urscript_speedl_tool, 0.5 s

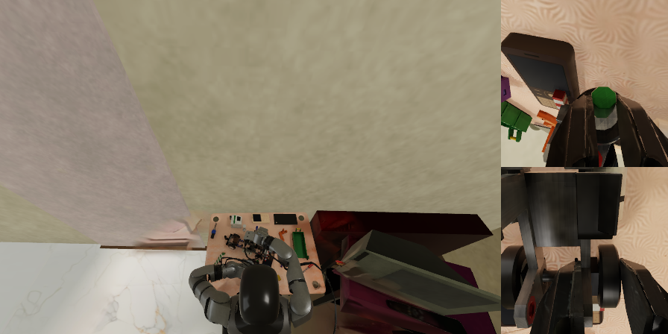R 79 1107 360, 1 100 0, 36 0 93, 23. L 57 1113 275, 41 83 39, -89 28 35, 14. Camera 1145, 2 77 64, 100 -2 0

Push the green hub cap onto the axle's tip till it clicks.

speedl(in_tool([0.004, -0.008, 0.001, 0.03, 0.01, 0.00]), a=5) # right
rq_move(255) # right
speedl(in_tool([-0.024, 0.002, 0.009, -0.01, -0.03, 0.00]), a=5) # left
rq_move(255) # left
